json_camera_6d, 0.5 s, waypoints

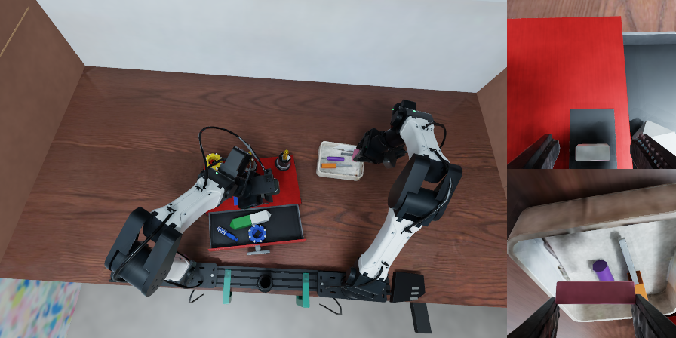R 360 -53 961, -37 25 89, -36 85 -39, 45. L 33 79 873, 63 25 74, 9 92 -39, 40. Camera 931, 1 -38 -92
{"right": {"position": [0.360, -0.053, 0.961], "rotation": [0.857, 0.465, 0.222, -0.360, 0.848, -0.388], "gripper": 0.045}, "left": {"position": [0.033, 0.079, 0.873], "rotation": [0.772, -0.311, -0.554, 0.090, 0.917, -0.389], "gripper": 0.040}}

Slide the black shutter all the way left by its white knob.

{"right": {"position": [0.364, -0.052, 0.972], "rotation": [0.845, 0.444, 0.299, -0.326, 0.869, -0.372], "gripper": 0.000}, "left": {"position": [0.031, 0.084, 0.880], "rotation": [0.775, -0.321, -0.545, 0.100, 0.913, -0.395], "gripper": 0.042}}
